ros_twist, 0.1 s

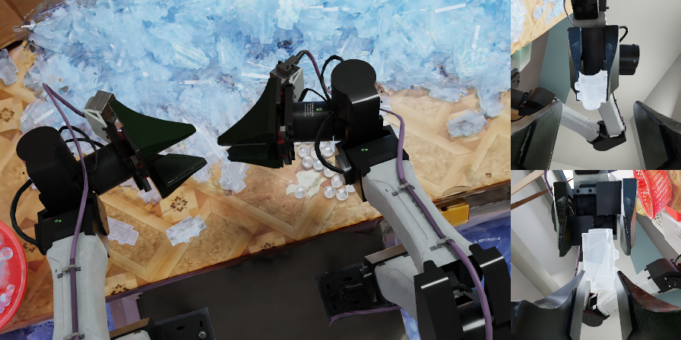R 251 -13 227, 27 95 -13, -41 0 -91, 32. L 264 41 229, 27 -95 -12, 37 -1 93, 77. Camera 61 4 1058, 17 -5 -98, -28 -96 0

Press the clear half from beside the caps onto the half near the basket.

right_twist: {linear: {x: 0.000, y: 0.000, z: 0.000}, angular: {x: 0.00, y: 0.00, z: 0.00}}
right_gripper: {position: 0.022}
left_twist: {linear: {x: 0.009, y: -0.031, z: -0.013}, angular: {x: 0.00, y: 0.00, z: 0.00}}
left_gripper: {position: 0.076}
